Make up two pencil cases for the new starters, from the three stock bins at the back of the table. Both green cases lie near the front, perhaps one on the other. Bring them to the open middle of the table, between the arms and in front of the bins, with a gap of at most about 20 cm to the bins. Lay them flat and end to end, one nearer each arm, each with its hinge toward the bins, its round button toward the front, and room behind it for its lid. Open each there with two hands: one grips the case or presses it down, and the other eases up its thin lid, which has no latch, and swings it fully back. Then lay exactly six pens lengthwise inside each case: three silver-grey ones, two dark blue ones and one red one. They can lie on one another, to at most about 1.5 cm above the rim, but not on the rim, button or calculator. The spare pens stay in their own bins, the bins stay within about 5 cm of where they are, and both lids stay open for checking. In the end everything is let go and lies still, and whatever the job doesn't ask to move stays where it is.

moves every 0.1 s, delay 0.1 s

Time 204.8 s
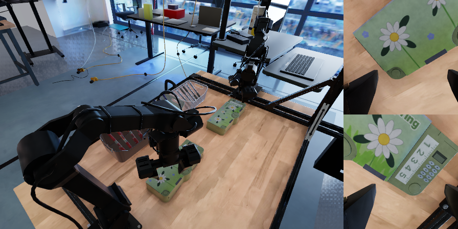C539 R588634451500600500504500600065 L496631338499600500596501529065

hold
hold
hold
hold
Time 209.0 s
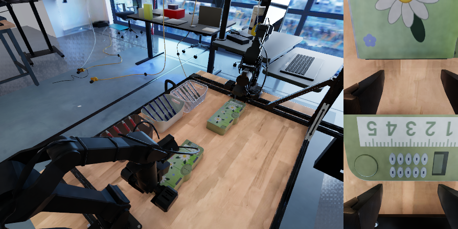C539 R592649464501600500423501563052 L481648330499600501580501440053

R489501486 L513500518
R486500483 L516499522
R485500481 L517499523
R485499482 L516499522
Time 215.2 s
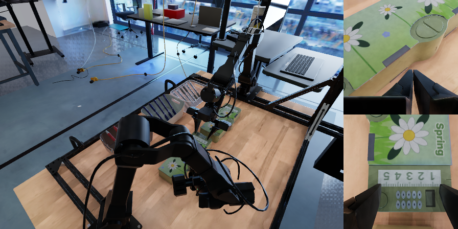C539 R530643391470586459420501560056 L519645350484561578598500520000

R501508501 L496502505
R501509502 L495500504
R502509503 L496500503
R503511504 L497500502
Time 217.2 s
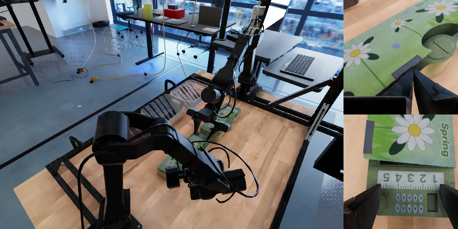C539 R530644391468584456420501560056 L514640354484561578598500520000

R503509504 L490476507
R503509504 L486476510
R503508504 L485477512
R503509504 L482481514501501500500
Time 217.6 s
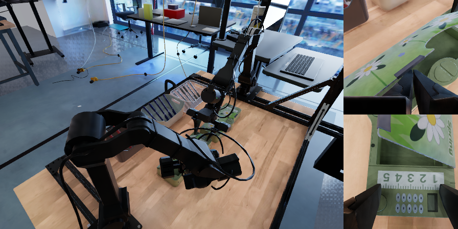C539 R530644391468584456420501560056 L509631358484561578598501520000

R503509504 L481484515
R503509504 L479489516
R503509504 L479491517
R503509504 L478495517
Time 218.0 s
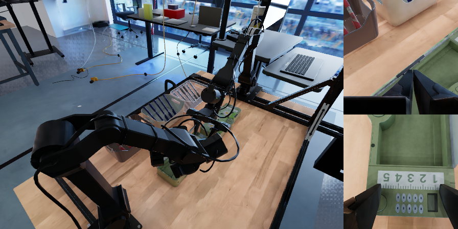C539 R530644391468584456420501560056 L501625364484561578598501519000

R503509504 L479497517
R503509504 L478501516
R503509504 L479502516
R501494502 L486493511
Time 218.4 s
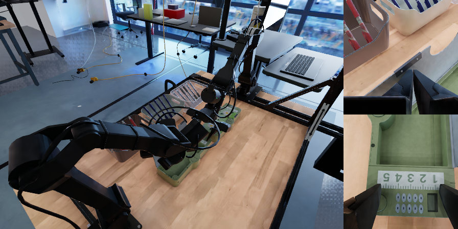C539 R530644391468584456420501560056 L492624370484561578598501519000

R499480499 L493483506
R500476500 L499482502
R500476500 L500487501
R500482501 L501491499
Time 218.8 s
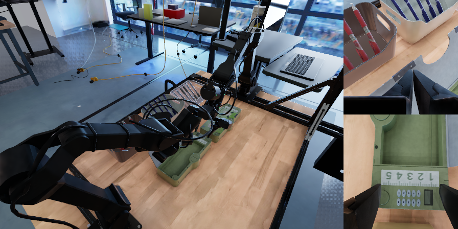C539 R531639391471587459420501560056 L489620373484561578598501519000

R500487501 L501492500
R500489500 L501493500
R500491500 L500494500
R500493501 L500495500
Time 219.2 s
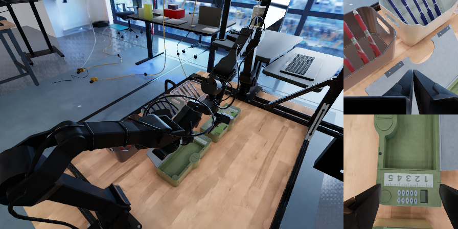C539 R531633391471587459420501559056 L489617372485561577598501519000

R500494501 L501496500
R500495500 L500496500
R500495500 L500497500
R499494501 L500496500
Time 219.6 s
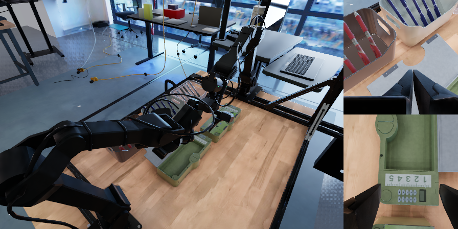C539 R531631391471587459420501559056 L490616372485561577598501519000

R500494500 L501496500
R500496500 L500498500
hold
hold
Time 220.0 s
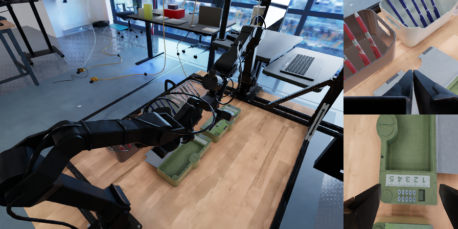C539 R531629391471587459420501559056 L490615372485561578598501519000

hold
hold
hold
R507495509 L511502504
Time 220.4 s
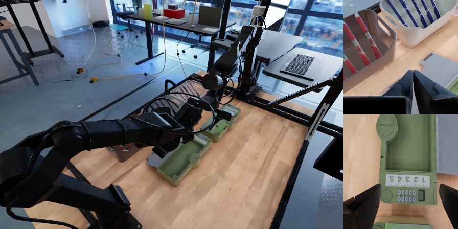C539 R531629391471587459420501559056 L490615372485561578598501519000

R514488517 L522504509
R519488520 L528505510
R518491521 L527505510
R518495521 L527506510
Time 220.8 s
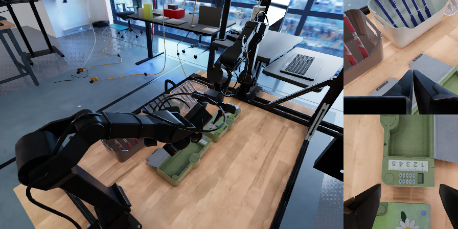C539 R536625397471586459419500559056 L498617375485561578598501519000

R519497522 L527506510
R520501522 L527505511
R519503521499501499500 L526505511
R518505521 L526505510501500499500
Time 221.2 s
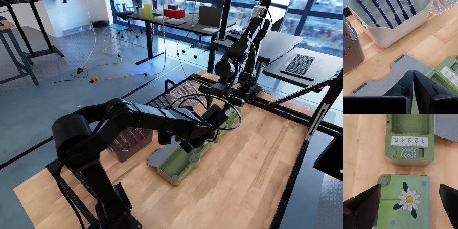C539 R545624407471586459420501559056 L510620380485561578598501519000

R518507521 L527505510
R519509521 L527505511
R519510521 L527506511
R518510520 L527505510
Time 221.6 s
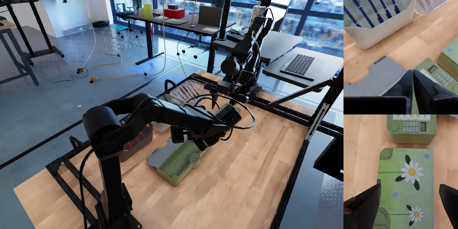C539 R551627415471586459420501560056 L519622384485561578598500519000

R518510520501501500500 L527505510
R518510521 L527506510
R518510521 L527506510500501500500
R518510521 L526507510
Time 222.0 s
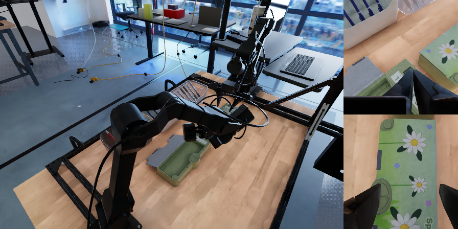C539 R559630423470587460420500560056 L530625388485561578598500519000

R518509520 L526507510
R518509520 L526509510
R517509520 L527508510
R515508517 L526509510
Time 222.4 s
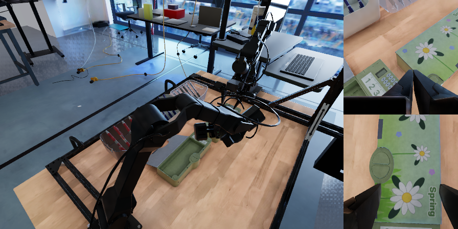C539 R566634431470586460420501560056 L540628392486561578598500518000

R513507515 L525510509
R511506513500501500500 L524510509500501499500
R511506511 L524510510
R509505509 L522509509
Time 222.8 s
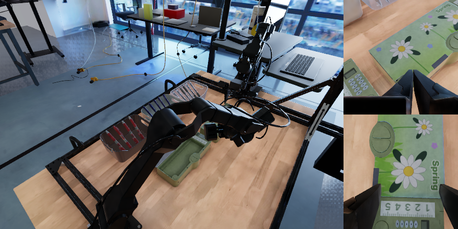C539 R572637438470586460421500561056 L552632396487561578598499517000

R507503508 L519509507
R506503507 L516508505
R506503506 L514507505
R505503506500501499500 L512505505
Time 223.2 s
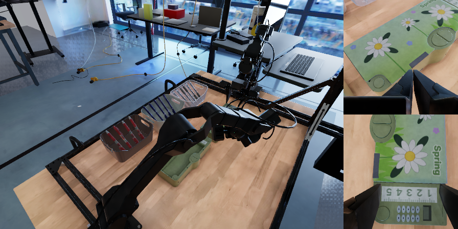C539 R574638441470586460421500561056 L558636398487561578599500517000

R504502505 L510505505
R503502504 L508504503
R503502503 L507504503
R502501502 L504502502
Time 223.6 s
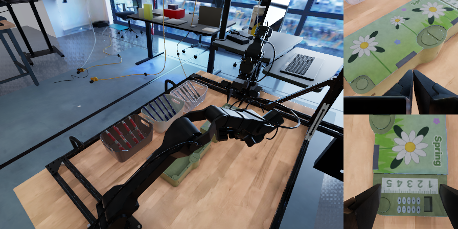C539 R576639442470587460421501561056 L562638400487561578599500517000

R502501502 L503502502
R502501502 L504503502
R501500501 L504502501
L503502501
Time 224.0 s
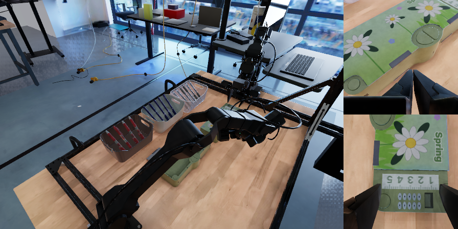C539 R576639443470587460421501561056 L563638400487561578599500517000

L503502501501501500500
L503502502
L503503501
L503501501
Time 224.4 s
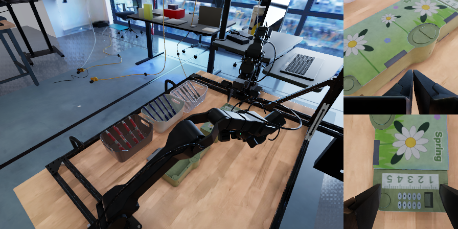C539 R576639443470587460421501561056 L564639401487560579599499516000

L501501500
hold
hold
hold
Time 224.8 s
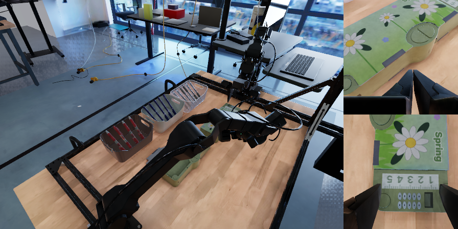C539 R576639443470587460421501562056 L565640401487560579599500516000

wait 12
R501507502500501500500 L498508504
R500512504 L495517508499501501500
R500512503 L494517508
R500509501 L494514505
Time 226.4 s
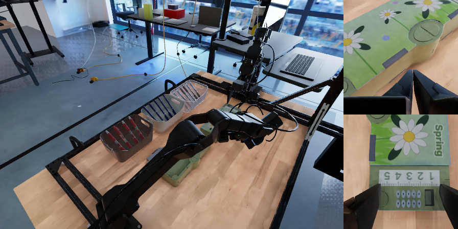C539 R576642444469587461422501563056 L563643403487560579599500516000

R500506500 L495507504
R501506501 L495503504
R501505501 L496501504
R502505501 L497501503
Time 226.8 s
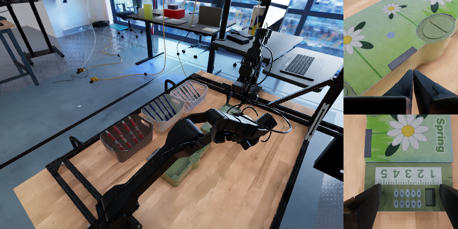C539 R576644444469586460422501563056 L561646405487561578599500516000

R502505501 L497500502
R502506502 L497499502
R501504501 L498498502
R501503502 L498497502
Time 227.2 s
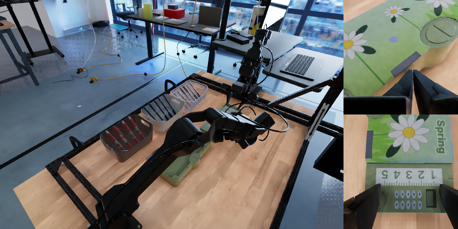C539 R576644444467585458422501563056 L560646405488561578599500515000

R502503502 L498496502
R502503502 L498496502
R501503502 L498495502
R501503502 L498495501
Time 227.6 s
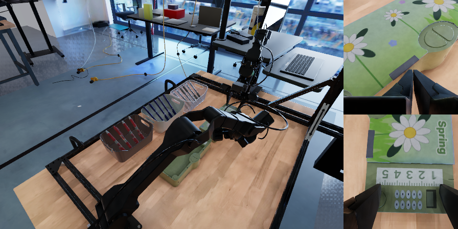C539 R576644443467585458422501563056 L559645406488561578599500515000

R502503501 L498496501
R502503502 L499497501
R502503502 L499496501
R502503502 L498495501
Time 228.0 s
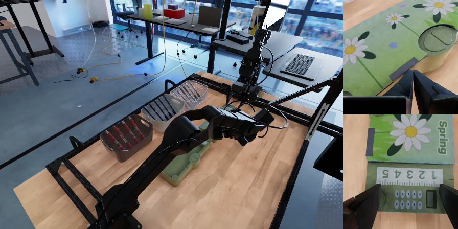C539 R576644444467585458422501563056 L559643406488561578599500515000

R501503502 L498494501
R501503501 L498494502
R501503501 L496490504
R502503501 L494486505
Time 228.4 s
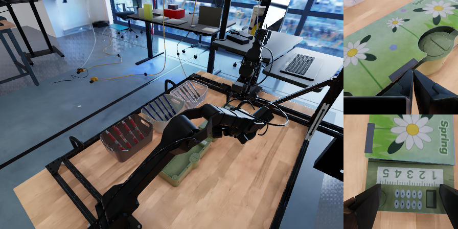C539 R576644444467584458422501563056 L558641407488561578599500515000

R502503502 L491480507
R502503502 L489476508
R501502502 L486477511
R501502501 L485479512
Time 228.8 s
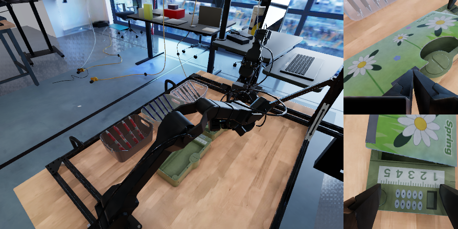C539 R576644443467584458422501563056 L555633410488561578599500515000

R501502501 L483482514
R501502501 L481485515
R501502501 L480489516
R502502501 L480492517
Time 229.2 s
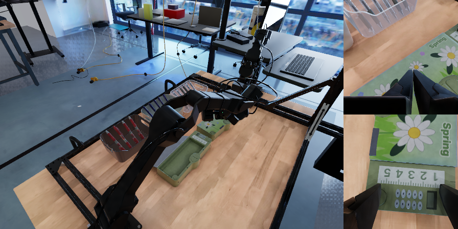C539 R576644443467584458422501563056 L548625416488561578599500516000

R501502501 L479496517
R501502501 L479498517501500500500
R501503501 L480501517
R502503502 L480503517
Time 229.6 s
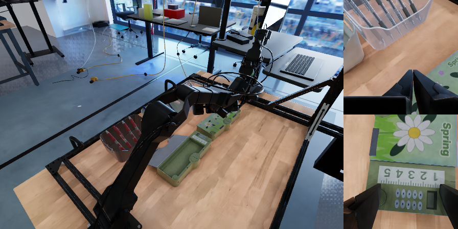C539 R576644443467584458422501563056 L539624423488561578599500516000

R501492501 L487494511
R500481500 L493485505
R499474498 L499482501
R499477498 L501487500
